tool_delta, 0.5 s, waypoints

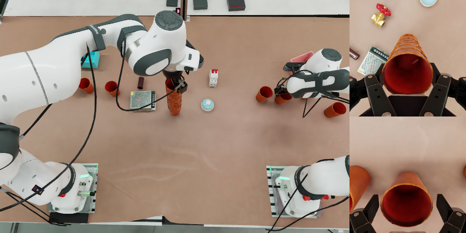R 561 1002 454, 0 100 0, 100 0 -2, 88. L -12 758 395, 3 100 2, 59 0 -81, 68. Camera 1061, -1 95 32, 100 1 0

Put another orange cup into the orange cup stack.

R500500500500500500458 L500500500500500500520
